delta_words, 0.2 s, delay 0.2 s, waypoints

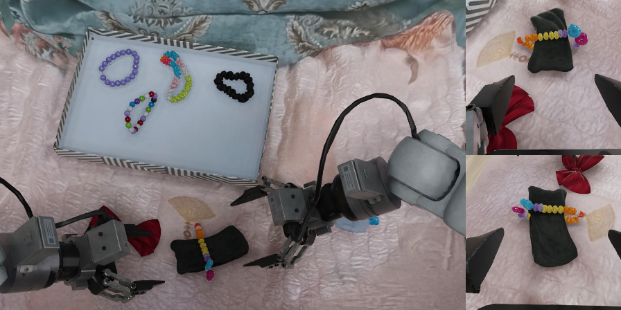R 9 1007 287, -83 54 -15, -20 -4 98, 94. L -117 1006 251, 71 68 19, 30 -4 -95, 77. Camera 1062, 0 92 38, 100 0 0

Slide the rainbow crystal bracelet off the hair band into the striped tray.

R left 2 down 13 near 3 ccw 2 tipleft 1 open 1 L right 5 down 6 away 1 ccw 1 tipleft 1 close 1
